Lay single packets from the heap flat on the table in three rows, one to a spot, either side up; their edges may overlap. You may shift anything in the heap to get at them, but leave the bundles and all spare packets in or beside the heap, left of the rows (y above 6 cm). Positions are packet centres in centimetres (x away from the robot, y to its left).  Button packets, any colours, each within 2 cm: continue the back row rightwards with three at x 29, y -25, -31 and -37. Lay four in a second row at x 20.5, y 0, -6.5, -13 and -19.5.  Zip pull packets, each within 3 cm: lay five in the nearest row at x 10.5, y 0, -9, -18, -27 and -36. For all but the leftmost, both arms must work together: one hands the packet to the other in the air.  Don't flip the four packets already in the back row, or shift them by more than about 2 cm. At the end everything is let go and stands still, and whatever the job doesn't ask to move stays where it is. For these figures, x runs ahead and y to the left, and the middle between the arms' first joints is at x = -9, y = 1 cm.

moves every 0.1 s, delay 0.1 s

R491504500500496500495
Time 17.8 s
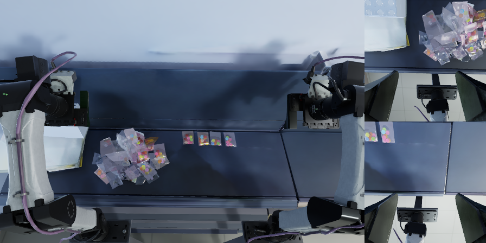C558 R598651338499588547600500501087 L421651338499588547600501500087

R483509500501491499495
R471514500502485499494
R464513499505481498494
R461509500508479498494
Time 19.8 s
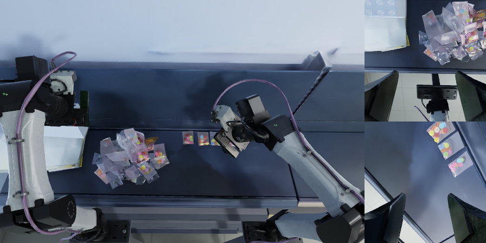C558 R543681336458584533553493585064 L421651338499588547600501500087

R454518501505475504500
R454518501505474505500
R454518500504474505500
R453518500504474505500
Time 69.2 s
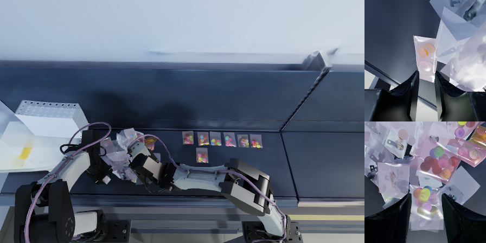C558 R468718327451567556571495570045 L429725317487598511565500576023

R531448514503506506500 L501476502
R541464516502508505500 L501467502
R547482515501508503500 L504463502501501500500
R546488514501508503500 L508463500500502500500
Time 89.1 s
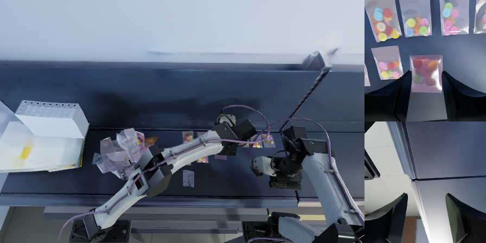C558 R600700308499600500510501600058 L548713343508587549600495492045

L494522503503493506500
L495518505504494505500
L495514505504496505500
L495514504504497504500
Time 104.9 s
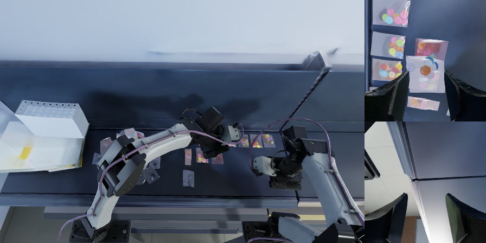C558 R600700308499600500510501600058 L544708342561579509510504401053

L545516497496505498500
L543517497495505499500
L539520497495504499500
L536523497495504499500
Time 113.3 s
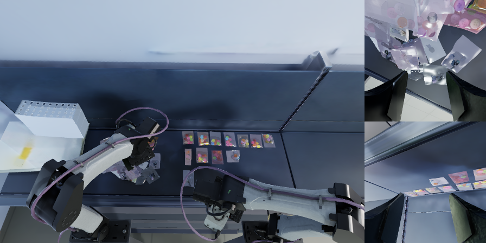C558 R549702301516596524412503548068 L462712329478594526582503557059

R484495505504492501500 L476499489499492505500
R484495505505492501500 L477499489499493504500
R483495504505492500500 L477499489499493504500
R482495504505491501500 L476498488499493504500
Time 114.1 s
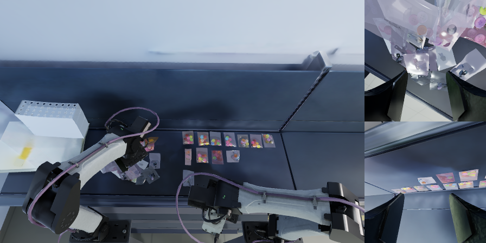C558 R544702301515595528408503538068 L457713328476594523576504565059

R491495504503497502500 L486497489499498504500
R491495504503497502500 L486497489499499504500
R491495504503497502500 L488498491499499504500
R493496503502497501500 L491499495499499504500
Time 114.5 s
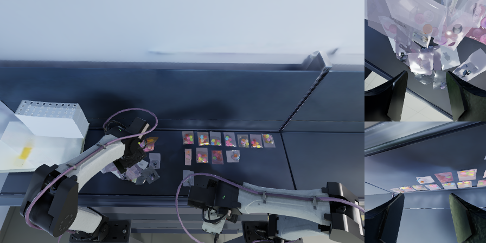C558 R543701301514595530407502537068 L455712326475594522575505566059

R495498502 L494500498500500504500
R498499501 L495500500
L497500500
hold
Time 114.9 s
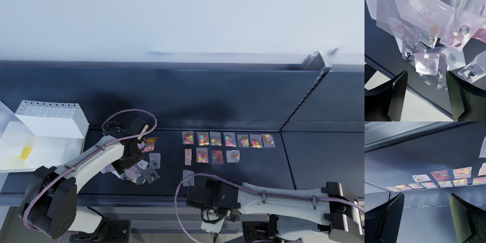C558 R542700302513594531406501535068 L453712325472593522575507566059

hold
hold
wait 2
L501508500500499500500
L500514500
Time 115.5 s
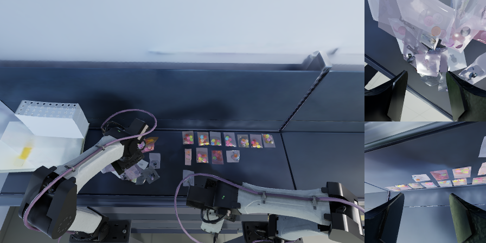C558 R542700302513594531406501535068 L453712325471593521575508566059

L500517501501498500500
L502517505502498499500
L504515509503498499500
L504515510503499499500
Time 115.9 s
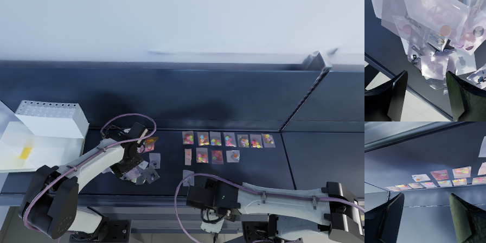C558 R542700302513594531406501535068 L452716323470593520574509567059

L504513509
L504511508
L504507508
L504506508
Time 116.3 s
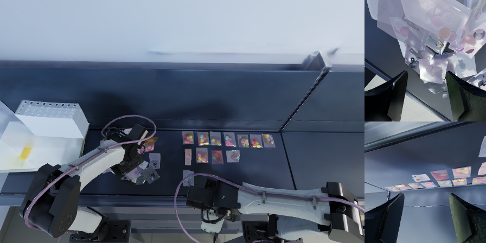C558 R542700302513594531406501535068 L452718324470593521573509567059

L503506507
L503506507
L503505506
L502506504
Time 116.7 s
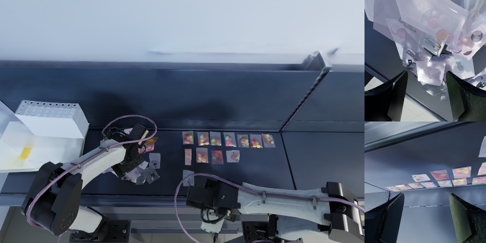C558 R542700302513594531406501535068 L452719325470593521573508567059

L502507503
L501509501
L500508500
L500505499
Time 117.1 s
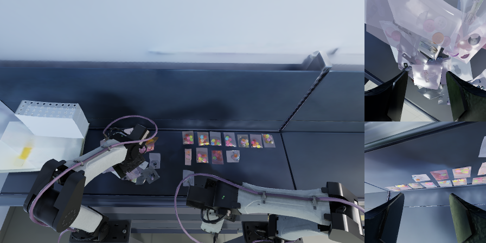C558 R542700302513594531406501535068 L453721325470593521573508568059

hold
hold
hold
L499501498499500500495
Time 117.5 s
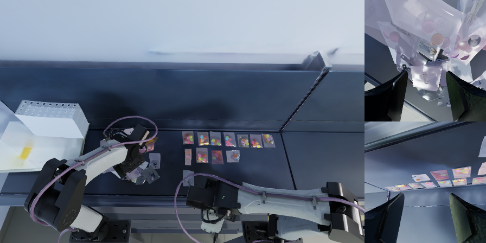C558 R542700302513594531406501535068 L453722326471593522573507568059

L499501498499500500495
L500500499500500500494
L500500499500500500494
L500500500500500500494
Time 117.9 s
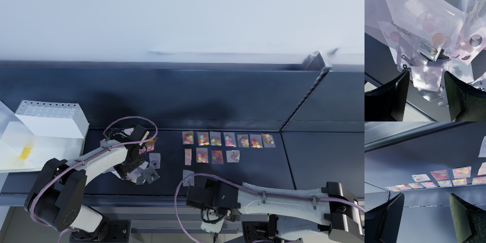C558 R542700302513594531406501535068 L453722325470593522573507568050

L500500500500500500494
L500500500500500500494
L500499500500500500494
L500500500500500500494
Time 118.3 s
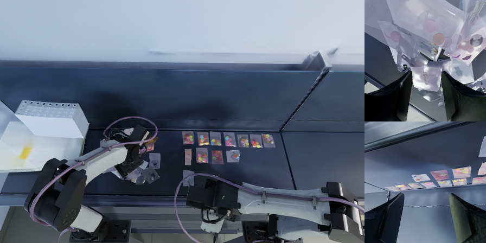C558 R542700302513594531406501535068 L453722325470593522573507568044

L500500500500500500495
L500500500500500500495
L500500500500500500507
hold
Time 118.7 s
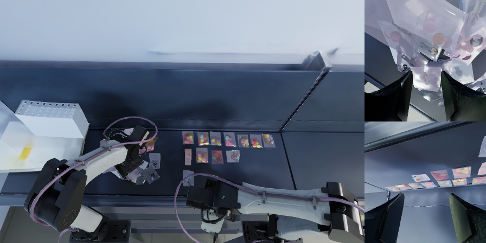C558 R542700302513594531406501535068 L453722325470593522573507568043

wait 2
L500490500
L500481500
L504469500500501499500
L509457502500502499500
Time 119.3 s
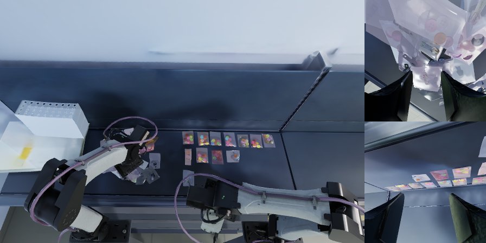C558 R542700302513594531406501535068 L452721325470593520573509568043

L519456502501506498500
L527461499499509497500
L533472495497512497500
L537479495496513497500
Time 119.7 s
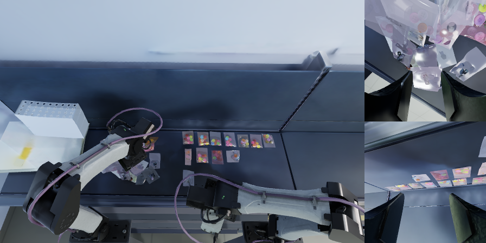C558 R542700302513594531406501535068 L460709328474593526578505562043

L540486495494514497500
L542490495493515497500
L542491495493515496500
L542489495494516496500
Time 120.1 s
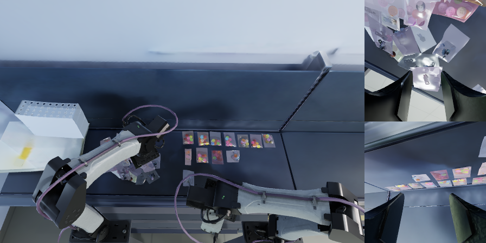C558 R542700302513594531406501535068 L473707328479594527586504551043

L543489496494517496500
L543489496493517497500
R491501501500497500500 L543489496493518497500
R482501501500494500500 L542490495493518497500
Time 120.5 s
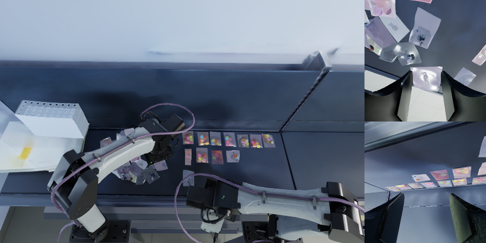C558 R542700302513594531406501535068 L486704330486595528593503537043

R470502503499489501500 L542490494493518497500
R462503504499486501500 L542490493492518498500
R456503505499484502500 L542490493492518498500
R451504504498483503500 L541490493492518498500
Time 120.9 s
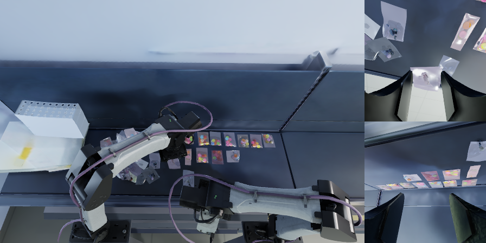C558 R533700303512594531403504525068 L500702330493596527597501522043

R450504505498482503500 L538491492492518499500
R450504505498482504500 L536491492492517499500
R457504514498484503500 L529493491492515500500
R464504521499487503500 L521495490493513500500
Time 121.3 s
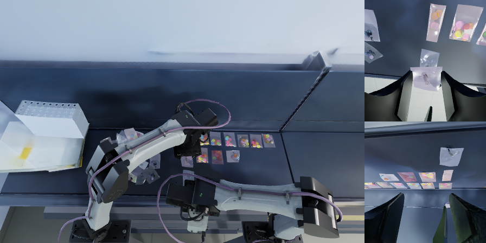C558 R521701304506595530400504509068 L513700331498597525600499508043

R474503521499490503500 L512496489493510501500
R483503523500494503500 L506497490494507501500
R488502522500496503500 L504498491495505500500
R489502522500497503500 L502498491495505500500
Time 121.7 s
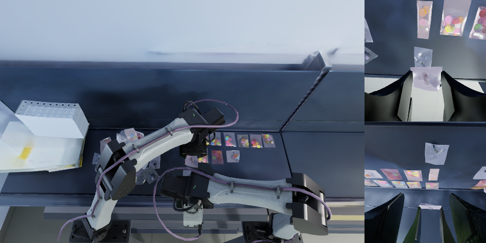C558 R517701310504595530400504502068 L515699331499597523600500504043

R490503520500498503500 L503498492495504500500
R490503516500498504500 L503498492496504500500
R490503514500498504500 L503498493496504499500
R491502515500499504500 L503499494497503499500
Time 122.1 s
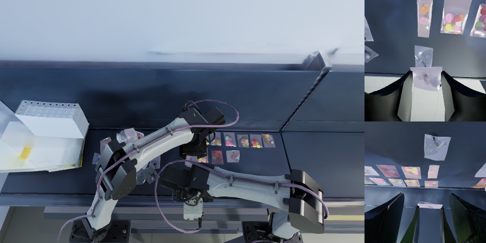C558 R516701314504595529400504501068 L515699330499598522600501502043

R491502515500499503500 L502499495498502500500
R491502516501499503500 L502499497
R491503513501499503500
R491503511501499503495
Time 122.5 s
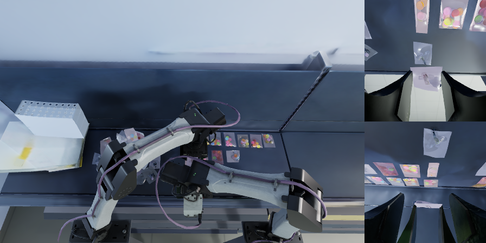C558 R516701316504596529400504501068 L516698328500598520600500500043

R491502509501500504495
R491502508501500504494
R492502508501500504494
R492502508501500504494
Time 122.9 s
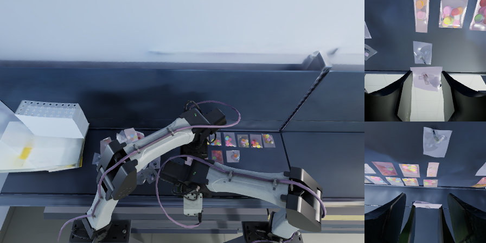C558 R516701317503595529400503500060 L516699328500598520600500500043

R493502506500500503494
R495502503500500502494
R497501501500500501494
R498500500500500501494
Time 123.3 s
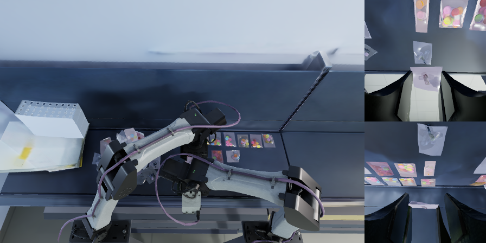C558 R514702318501595530400501501052 L516699328500598520600501500043

R500499500500500500494
R500500500500500500494
R500500500500500500494
R500499500500500500494 L502500502
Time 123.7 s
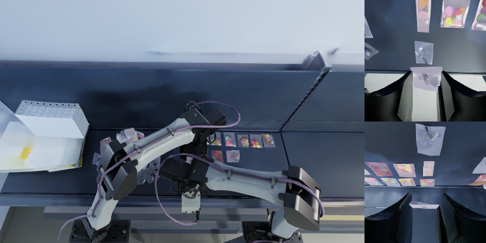C558 R514702318501596530400501501044 L515699328498598520600502500043

R500499500500500500494 L502500502
R500499500500500500494 L503500502
R499499500500500500494 L503500501
R499499500500500500495 L503500501
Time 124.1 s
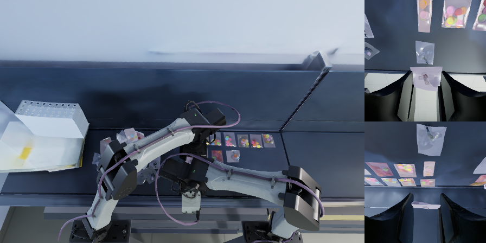C558 R514702318501596529400501501040 L515699328498598520600502500043

R500499500500500500495 L503500501
R500499500500500500507
hold
hold
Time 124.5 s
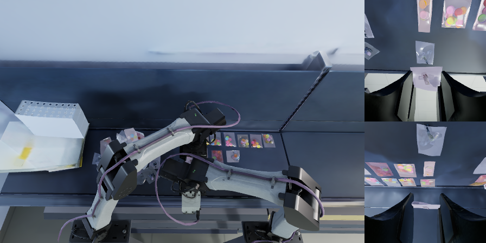C558 R514702318501596529400501501039 L515699328498598520600502500043

hold
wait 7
L501500501500500499520
L501500501500500499520
L500500500500500500514
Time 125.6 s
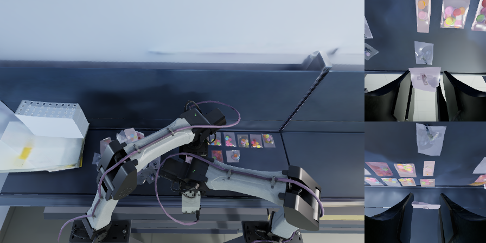C558 R514701319500596530400500501039 L516699329500598520600500500062

R502503499 L496501498
R502503499 L496501498
R502502500 L496501498
R507503491500501499500 L496499505
R511503483500502499500 L496496513
R525505483500509499500 L493496519500499501500
R535504484499516500500 L486496521500497501500
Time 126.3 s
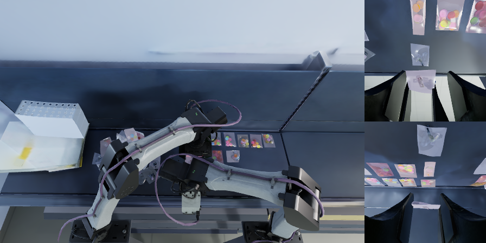C558 R516704316503596529400503501039 L518698332501598521600499500063

R543500491500522502500 L478498515500496502500
R548500496500526502500 L477500510500495502500
R551502496499527501500 L475503502501494502500
R554504498499528500500 L472504496502493501500
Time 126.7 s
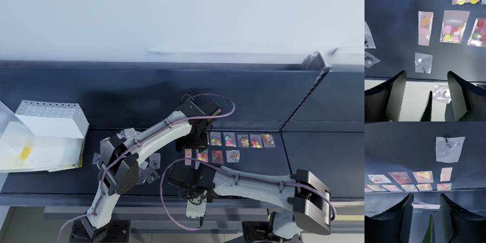C558 R526705314506596528402500520039 L513701336498598519600501506063

R555504497498528500500 L471498494504491500500
R555504495498528499500 L473490498507490497500
R555504494497528499500 L473488500509488497500
R554505492497528499500 L470492500509487498500
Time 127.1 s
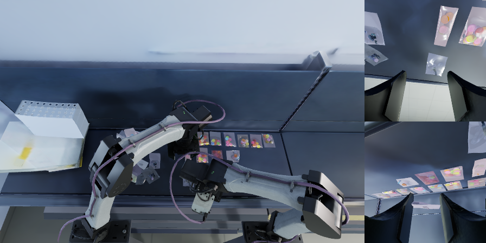C558 R539706316511596525410499544039 L505705332496598518599502513063

R555506492497528499500 L468497499509486499500
R555506491497527499500 L467499499509486500500
R554506491497527500500 L466499499509485500500
R554506490496527500500 L466498500509485500500
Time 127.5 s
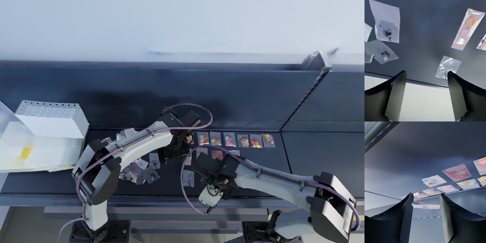C558 R553708317516596521424498565040 L495708329493598520597502525063

R553507489496526500500 L465499499509485500500
R552507489496526500500 L464500499509485500500
R550507488496525500500 L464501498509484500500
R549507489496525500500 L464501498509484501500
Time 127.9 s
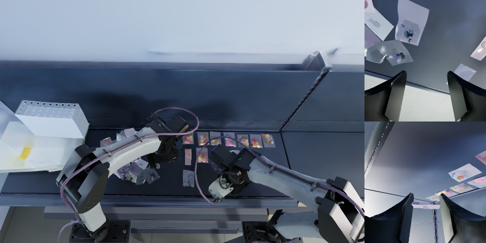C558 R568710318519597515444498583040 L485711327489597522593502538063

R548507489496525500500 L466501498509485501500
R547508489497525501500 L468501498509486501500
R546508489497524501500 L471500499508488501500
R544508490498523502500 L474499500508489502500
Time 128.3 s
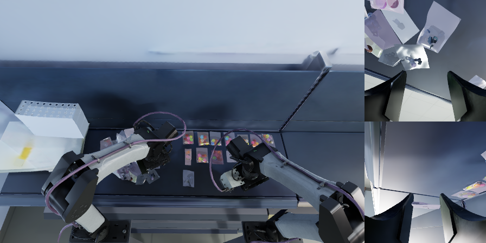C558 R583712317522597507468501595040 L477714325486596524587501549063

R540510492499522502500 L478497501507491502500
R535512494500519503500 L482496501507493502500
R524511495500513502500 L485495502506494502500
R513516496500508502500 L487494502505496502500
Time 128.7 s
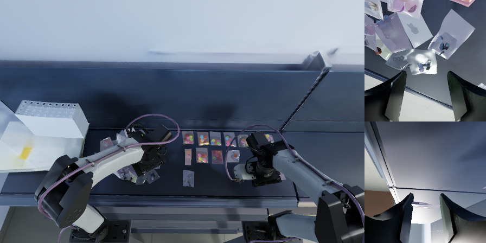C558 R596714316523597502492500600040 L474716324484595525584500554063

R506520496499504502500 L489494502505496502500
R504523494498503502500 L489494501504497502500
R504522494498503501500 L489494501504497502500
R502516495 L489494501504498502500
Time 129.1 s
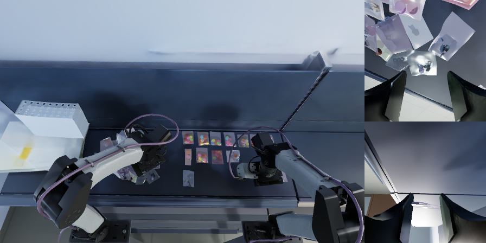C558 R598718316521598501496500600040 L473715325484595526583499555063

R500514495 L491494501503498501500
R500513495 L494496500
R499515493 L496499499
R499515492 L498501498
